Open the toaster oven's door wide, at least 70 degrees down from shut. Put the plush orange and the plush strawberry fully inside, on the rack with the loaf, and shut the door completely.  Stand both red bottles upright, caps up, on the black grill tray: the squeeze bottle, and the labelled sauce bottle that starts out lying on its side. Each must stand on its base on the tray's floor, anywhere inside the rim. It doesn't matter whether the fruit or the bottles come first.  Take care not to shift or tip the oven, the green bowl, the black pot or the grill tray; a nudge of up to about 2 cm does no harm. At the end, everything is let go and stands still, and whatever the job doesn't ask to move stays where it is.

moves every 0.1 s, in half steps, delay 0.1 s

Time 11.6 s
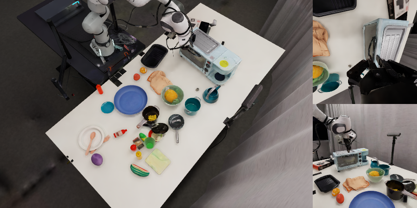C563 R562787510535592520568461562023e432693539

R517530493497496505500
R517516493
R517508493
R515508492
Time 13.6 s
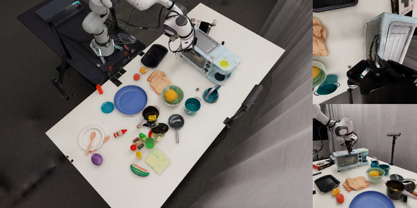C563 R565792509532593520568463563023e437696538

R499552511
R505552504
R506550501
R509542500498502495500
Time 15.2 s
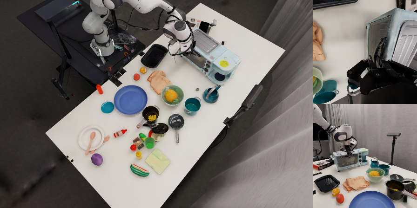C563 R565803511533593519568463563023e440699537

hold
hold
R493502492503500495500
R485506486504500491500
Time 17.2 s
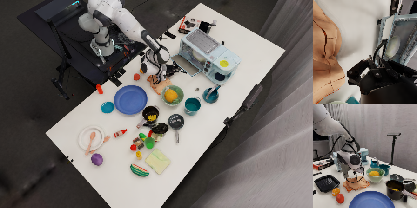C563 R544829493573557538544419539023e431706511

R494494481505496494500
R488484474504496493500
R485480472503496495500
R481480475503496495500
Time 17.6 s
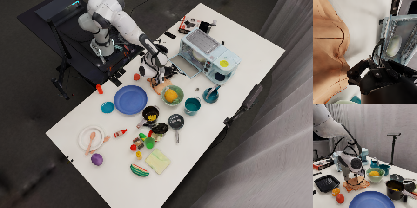C563 R541831490574555539542417537023e430708508

R486484487504494497500
R491486496503494499500
R495488502500492500500
R497488505500492500500
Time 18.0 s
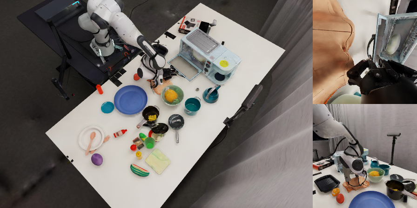C563 R540830487575553538541416536023e428708507

R497488505500492500500
R497488505500492500500
R496490503
R497492501
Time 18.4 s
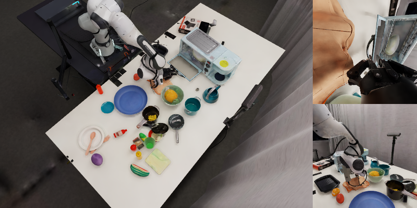C563 R540830487575553540540416537023e428708507

R499496502
hold
R503502504
hold
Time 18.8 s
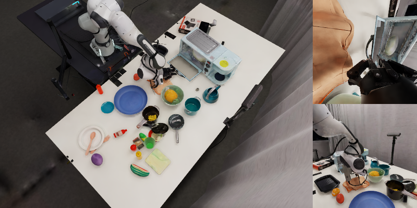C563 R539829487574553541539416538023e428707508

hold
hold
hold
hold
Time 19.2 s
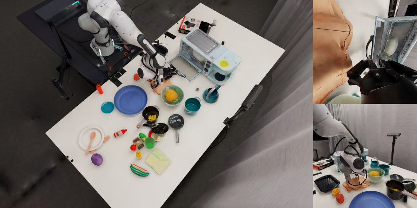C563 R539829488574553541540416538023e429707508

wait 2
R488484492
R476466486
R446442478505506512500
R418422473511512523500
R378430485519522543515
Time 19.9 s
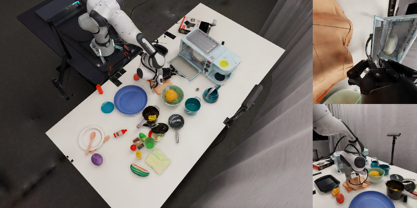C563 R537826484573555541543417536023e427705510

R348444501525528559515
R329472521529534572525
R320496534533536578516
R323512542533538583524
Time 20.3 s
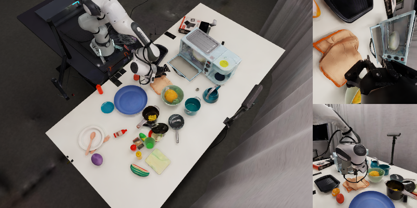C563 R518819480560570539569430519041e420695519

R330522546532538585517
R338522543530536584521
R346520542528536583513
R358514539525532572514
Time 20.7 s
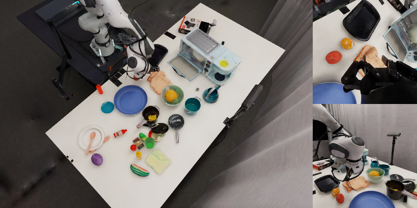C563 R494822484533584543594465496067e415689527

R369508536520528563505
R398508535515520543500
R424508536510512525500
R456516539505506512500
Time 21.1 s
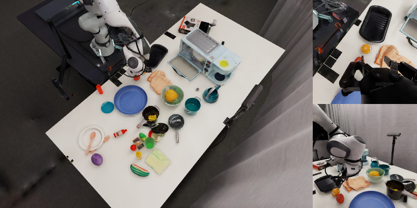C563 R476824487513587548598496481077e413688528

R476524540504502506500
R489520532
R494514522
R497510514
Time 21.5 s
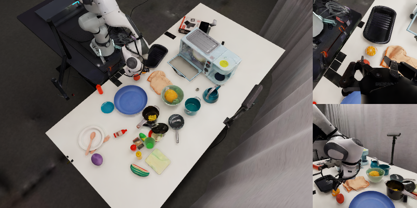C563 R472826491510586550598501479077e413688529

R497508510
R498508508
R498506508
R499502506
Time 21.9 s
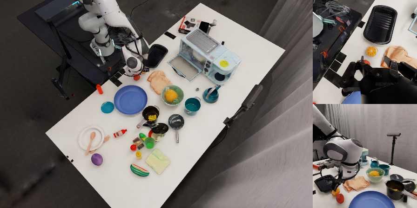C563 R472827491510586550598501479077e413688529

R500500504
R501498503
R502496501
R504496502
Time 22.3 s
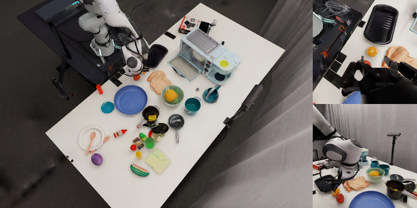C563 R472828492509587549598502479077e413688529

R504496502
hold
hold
hold
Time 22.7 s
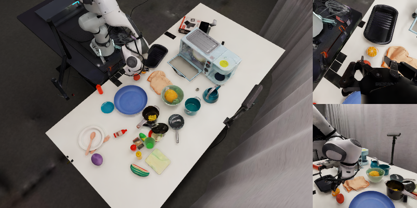C563 R472827492509587549598501479077e412687530

hold
hold
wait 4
R503516508
R505532516
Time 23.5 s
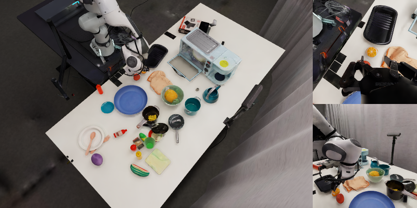C563 R472827492510587549598501479077e413687530

R509554527
R510574534
R510578534
R509576531
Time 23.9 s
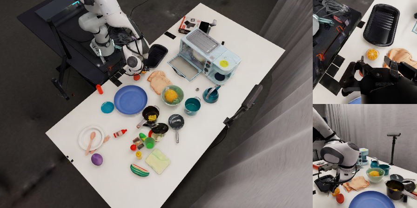C563 R473831496511586549598500479077e414688529

R509562522
R509548513
R508532506
R507520499
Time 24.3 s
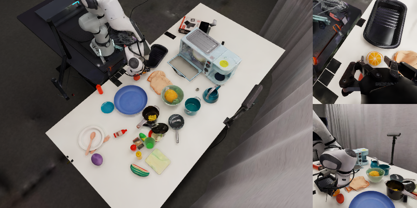C563 R473841501510586549598501479077e418691526

R506514496
R506510496
R506510496
R506510496
R505510498
